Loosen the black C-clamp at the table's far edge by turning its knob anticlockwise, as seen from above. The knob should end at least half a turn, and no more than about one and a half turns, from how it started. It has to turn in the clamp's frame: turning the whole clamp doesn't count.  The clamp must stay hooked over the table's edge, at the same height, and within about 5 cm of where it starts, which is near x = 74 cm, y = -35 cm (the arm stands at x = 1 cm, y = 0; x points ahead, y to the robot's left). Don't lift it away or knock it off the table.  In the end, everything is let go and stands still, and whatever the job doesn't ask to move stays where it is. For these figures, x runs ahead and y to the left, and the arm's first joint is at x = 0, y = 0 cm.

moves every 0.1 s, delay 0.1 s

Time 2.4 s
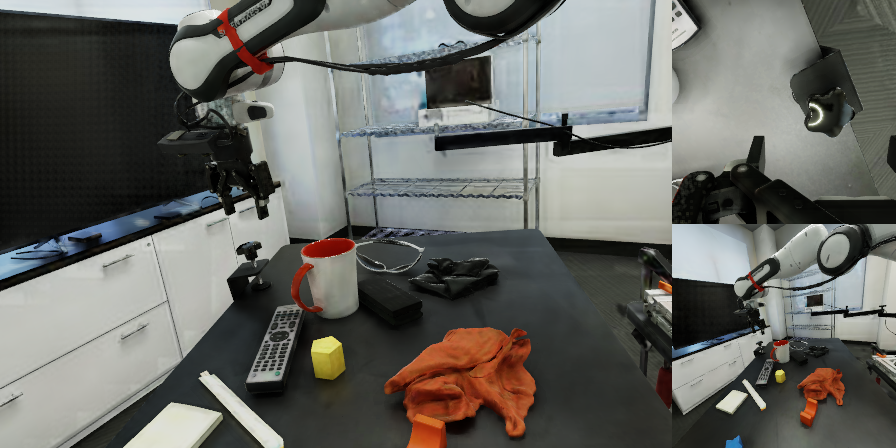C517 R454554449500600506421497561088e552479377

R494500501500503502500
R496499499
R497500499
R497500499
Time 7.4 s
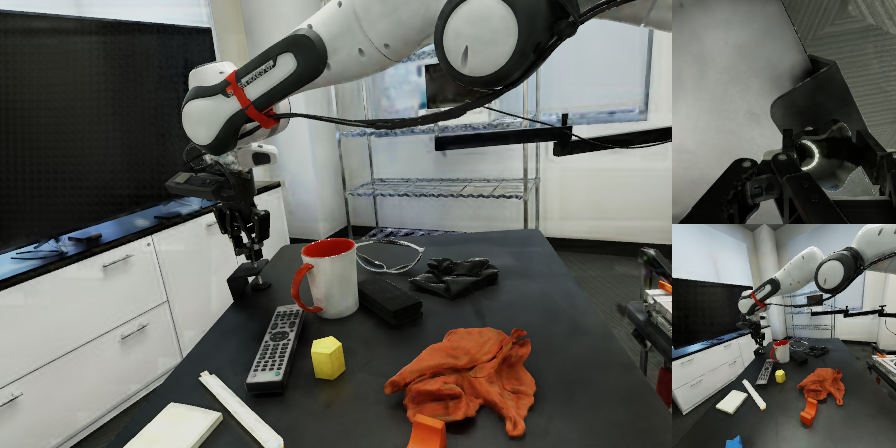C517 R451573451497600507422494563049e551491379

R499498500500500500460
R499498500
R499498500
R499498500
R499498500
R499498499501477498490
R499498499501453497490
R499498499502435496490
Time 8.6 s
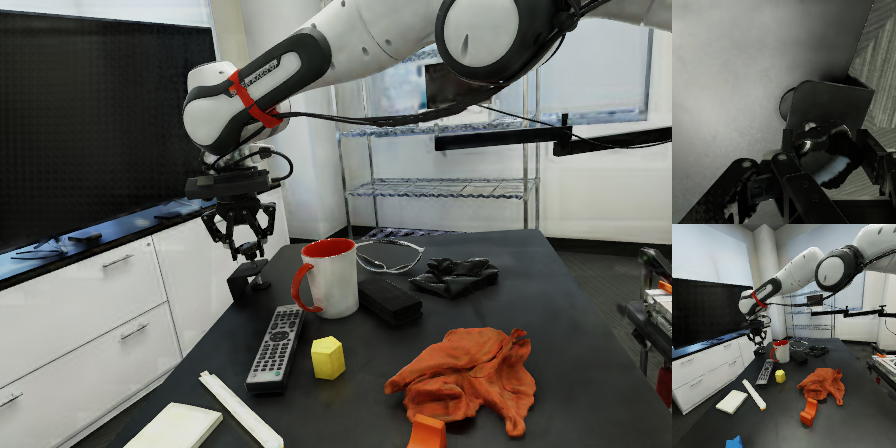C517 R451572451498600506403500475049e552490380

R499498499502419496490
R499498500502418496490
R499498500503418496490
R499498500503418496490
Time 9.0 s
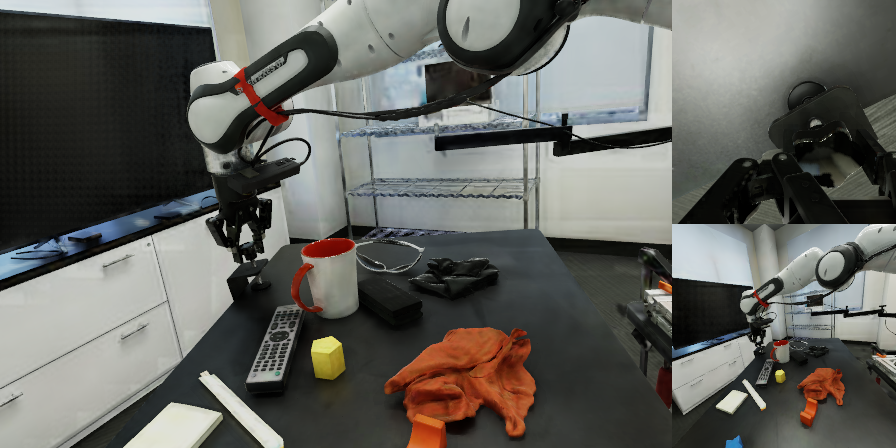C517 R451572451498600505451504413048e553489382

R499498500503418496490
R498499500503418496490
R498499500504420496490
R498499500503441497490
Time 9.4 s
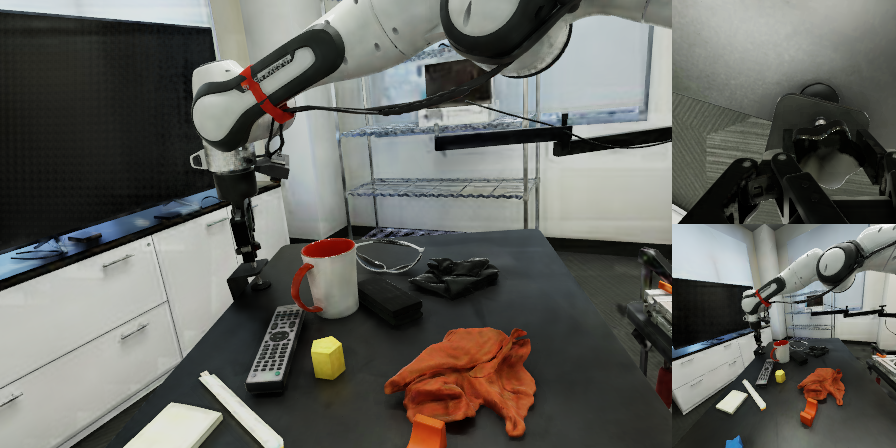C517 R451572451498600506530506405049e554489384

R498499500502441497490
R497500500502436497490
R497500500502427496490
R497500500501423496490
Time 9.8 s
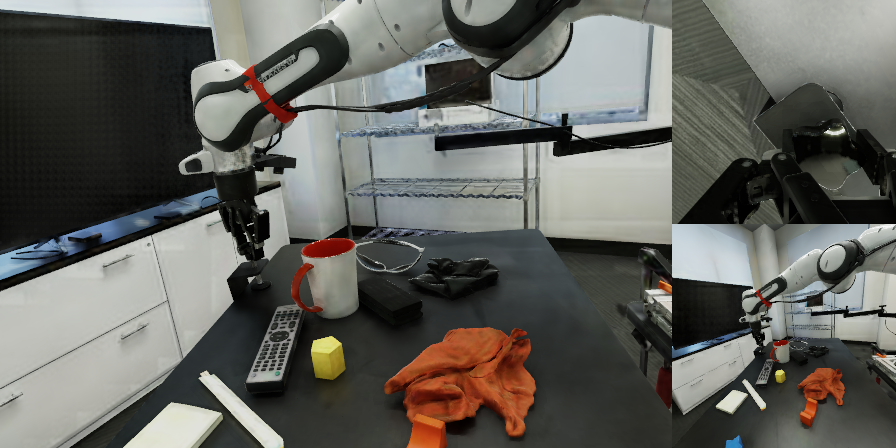C517 R452572451499600508582505443049e555488384

R497500500501422496490
R497500500500424496490
R498500500499444497490
R498500499498467498490
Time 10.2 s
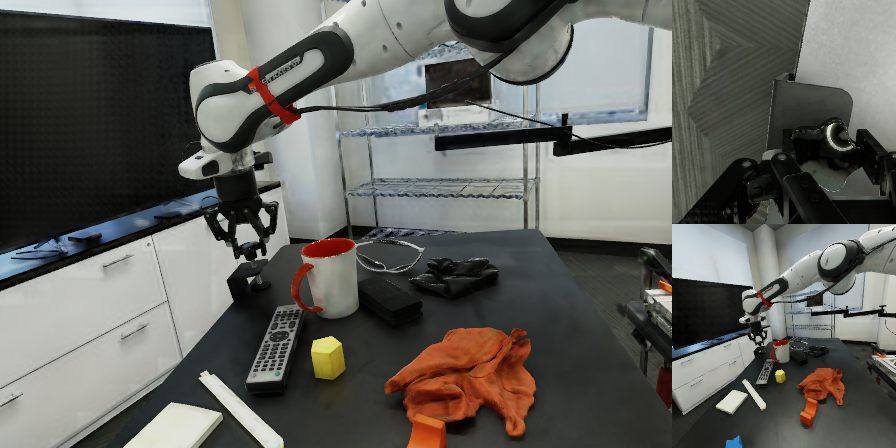C517 R451572451498600509599501514049e555489385

R499500499498485499490
R499500498498494500490
R499500498498498500490
hold
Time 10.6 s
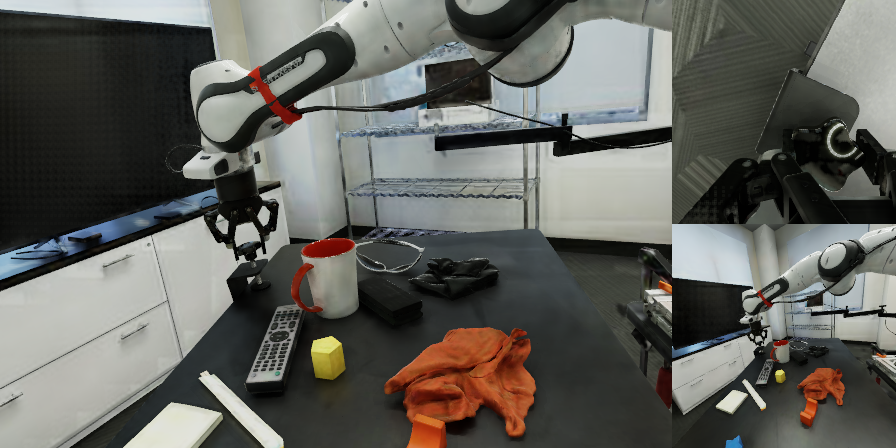C517 R451572451498600509596500527049e556489386

hold
hold
hold
hold
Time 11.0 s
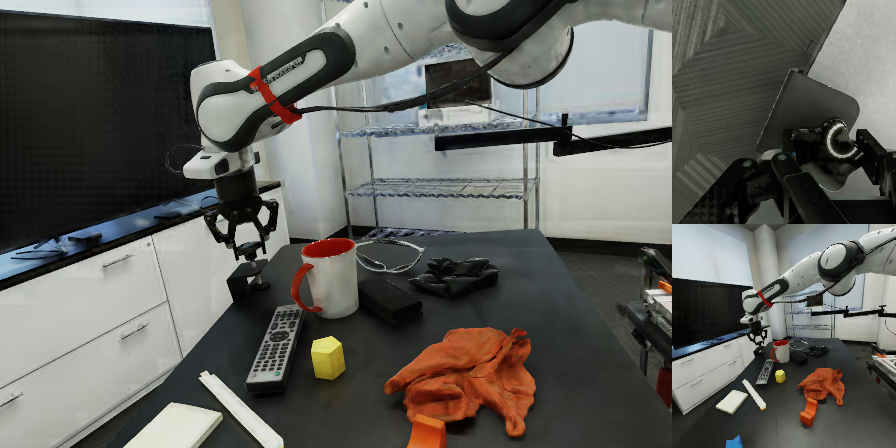C517 R451572450498600507596500528049e555489386

R500500503499501500519
R501500507500501501519
R501500508501501501519
R502503506501500500512
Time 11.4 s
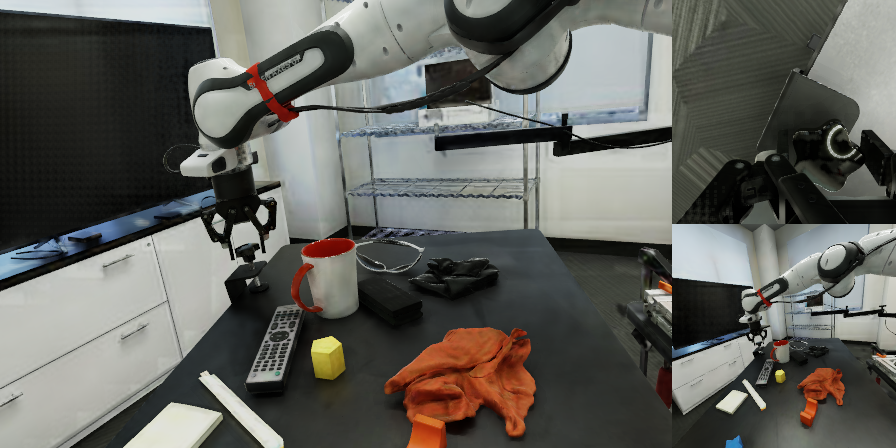C517 R450570450497600507596501527065e555490385

R504508502
R504510501
R504509501
R503506501
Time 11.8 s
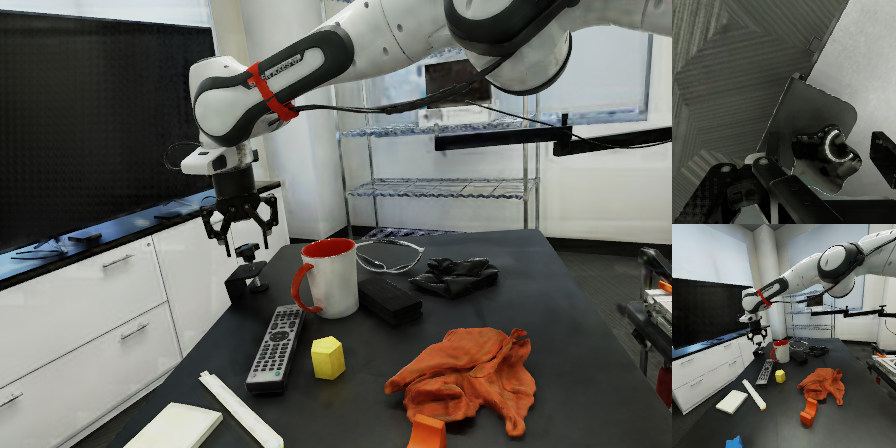C517 R451571451498600507596500527068e555491385

R501502500
hold
R498499499
R498499499
R499481498500500501520
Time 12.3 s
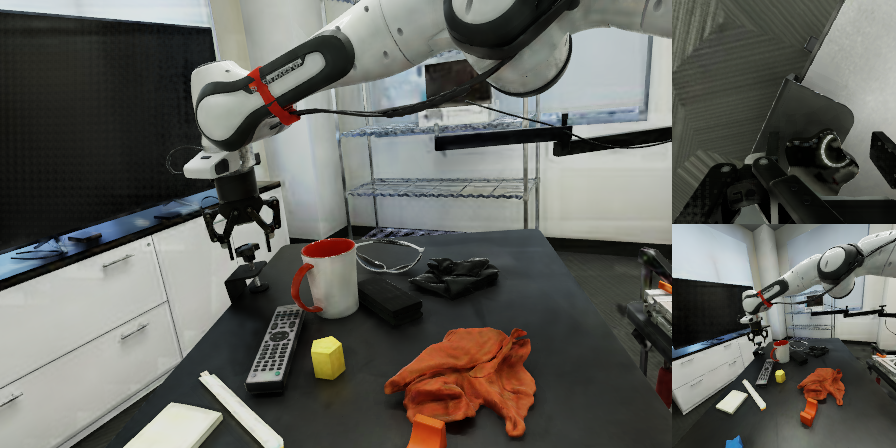C517 R451572451498600507596500527068e555491385

R500464497500500501520
R506446493500500500516
R514436487500500499506
R522443483
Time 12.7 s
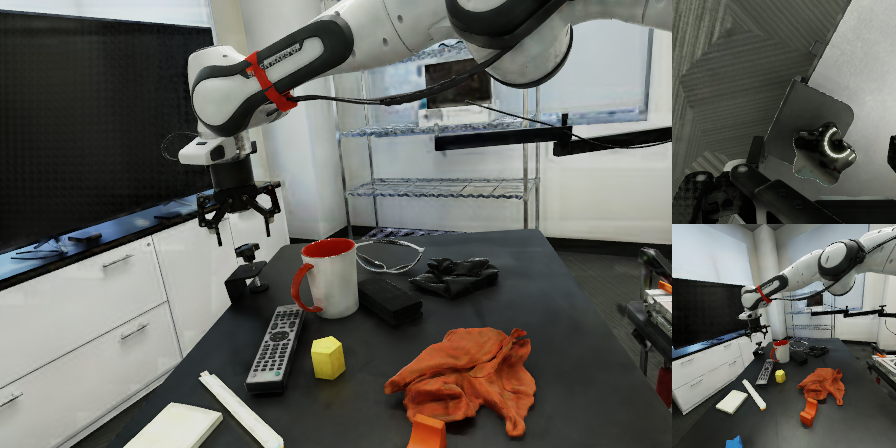C517 R449562451495600508596502528088e556485385

R527454480498500497500
R526473482498501497500
R521488485498502497500
R515497487498502497500
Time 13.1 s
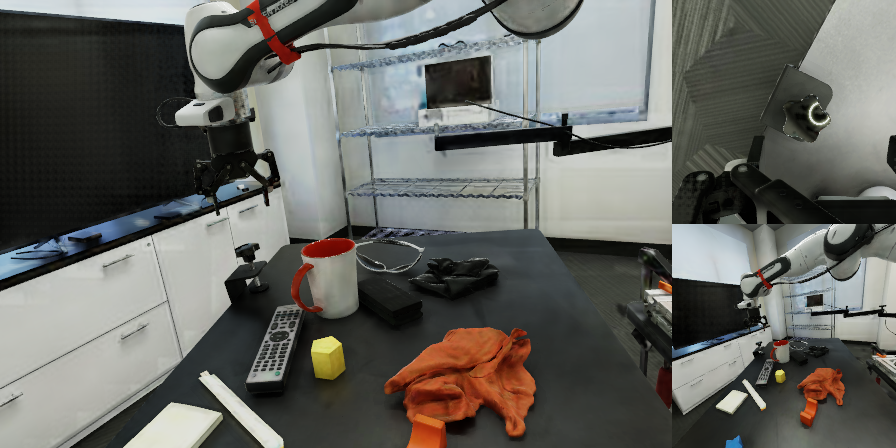C517 R453550449496600508596502529088e560474385

R509500489498502499500
R505500491
R504498493
R503496495
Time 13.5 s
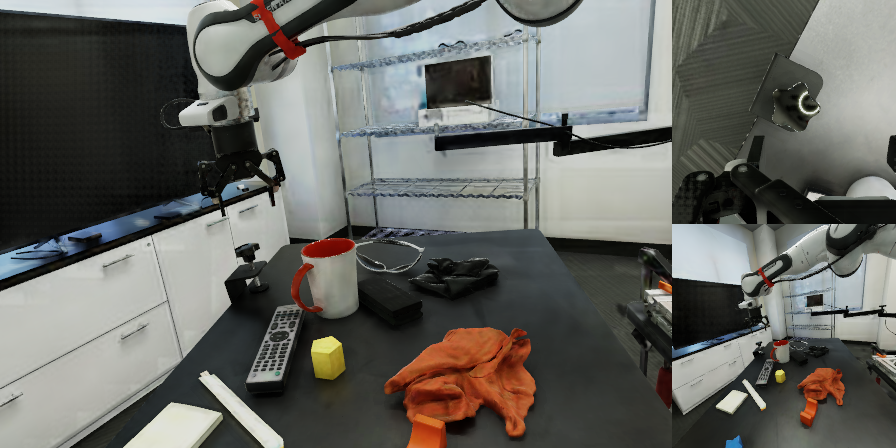C517 R456551447498600506596500528088e562471385

R502497497
R501498499
hold
R499501501
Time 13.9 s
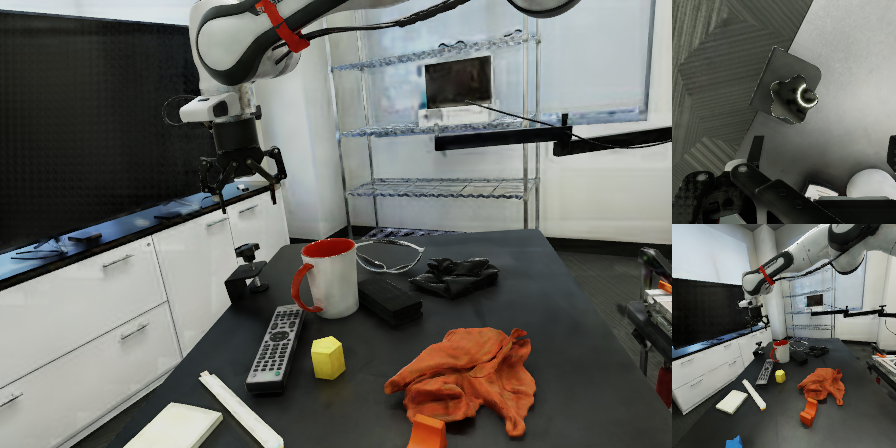C517 R457550446497600506596501527088e563469386

R498502502
R498501502
R498501502
R498501502
R498501502
R498501502
R498501502
R498501502
R498501502
R498501502
R498501502
R498501502
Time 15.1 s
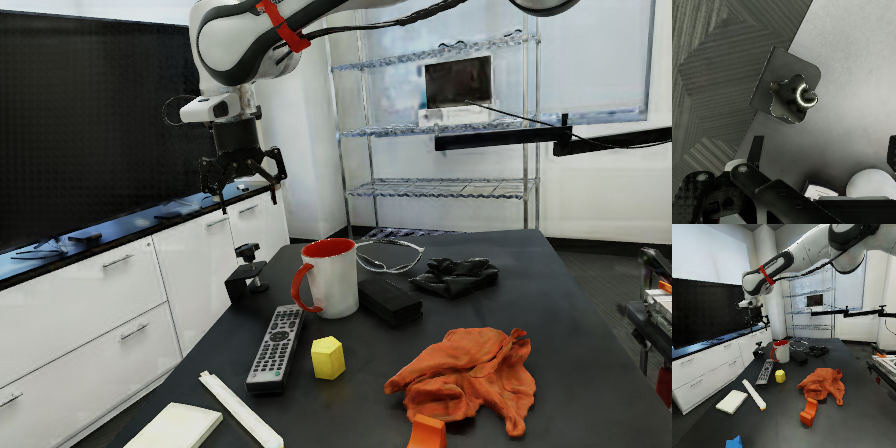C517 R457550446497600506596501527088e564468386

R498501501
R498500501
hold
hold
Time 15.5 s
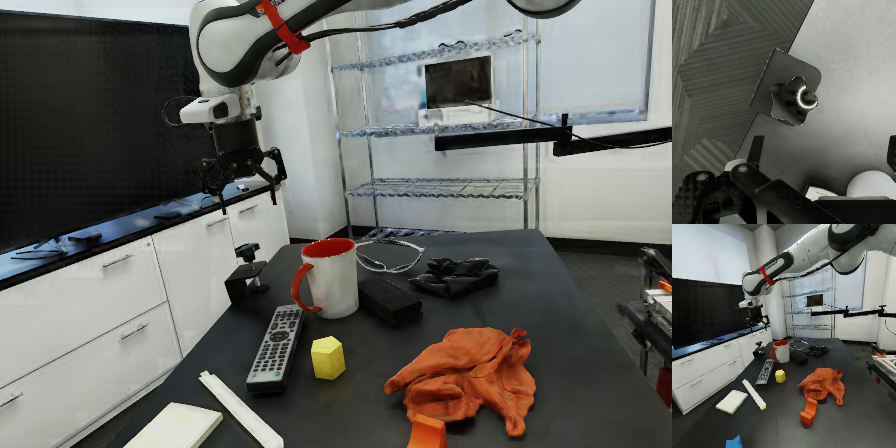C517 R456550446497600506596501527088e563469386

hold
hold
hold
hold
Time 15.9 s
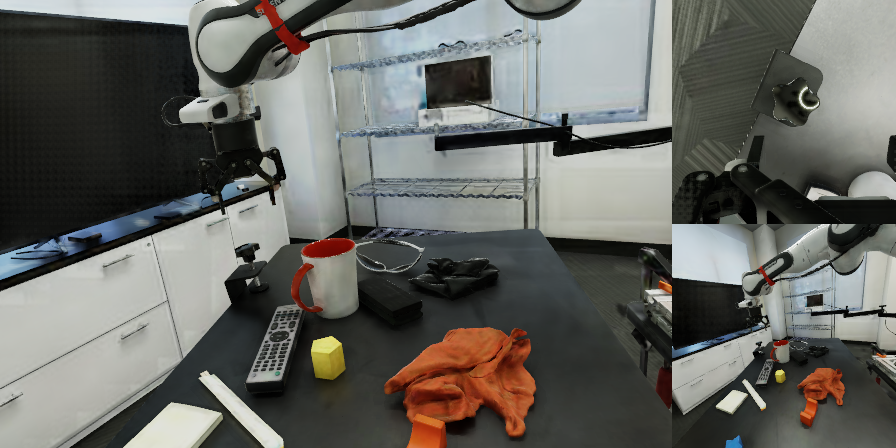C517 R456550446497600507596501527088e563469386

done
